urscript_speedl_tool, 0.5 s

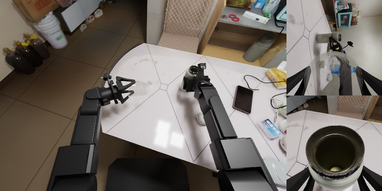R 248 531 417, -4 49 87, 100 0 5, 66. L -53 475 321, 91 12 41, 14 -99 -1, 83. Base. Camera 633, 0 86 51, 100 1 0

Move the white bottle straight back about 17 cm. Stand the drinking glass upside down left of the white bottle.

speedl(in_tool([0.005, 0.005, 0.011, -0.01, 0.04, 0.00]), a=5) # right
rq_move(133) # right
speedl(in_tool([-0.002, 0.011, 0.009, -0.24, 0.03, -0.14]), a=5) # left
rq_move(97) # left
set_base([0.000, 0.000, 0.000])
